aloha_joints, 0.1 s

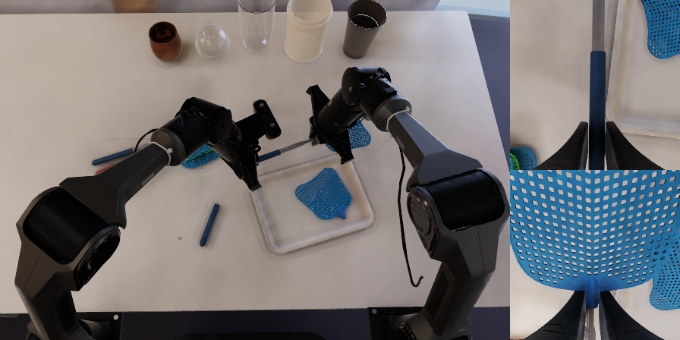R joints 18 116 -85 15 59 75, 389 -146 77, 5 22 -98, -92 -38 -13, 9. L joints -37 113 -84 -15 50 39, 334 -4 87, 10 -30 -95, -93 -37 2, 13. Camera 2 -7 858, 38 -1 -93, -1 -100 0
[-0.642, 1.978, -1.474, -0.264, 0.874, 0.689, 0.13, 0.310, 2.019, -1.482, 0.255, 1.029, 1.313, 0.09]

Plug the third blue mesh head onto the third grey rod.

[-0.645, 1.972, -1.463, -0.280, 0.847, 0.699, 0.00, 0.313, 2.017, -1.478, 0.262, 1.022, 1.318, 0.00]
